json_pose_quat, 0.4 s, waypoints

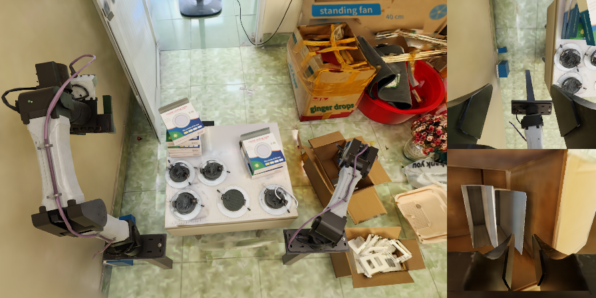R 326 -631 -333, -21 -55 -81, -87 -28 41, 26. L 280 359 305, 49 0 -87, 0 -100 0, 87. Camera -165 -12 962, 49 1 -87, -3 -100 -2
{"right": {"position": [0.326, -0.631, -0.333], "rotation": [0.303, 0.797, -0.519, 0.069], "gripper": 0.026}, "left": {"position": [0.280, 0.359, 0.305], "rotation": [0.002, -0.968, -0.001, -0.251], "gripper": 0.087}}

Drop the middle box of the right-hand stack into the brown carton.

{"right": {"position": [0.370, -0.585, -0.161], "rotation": [0.240, 0.892, -0.325, 0.203], "gripper": 0.027}}
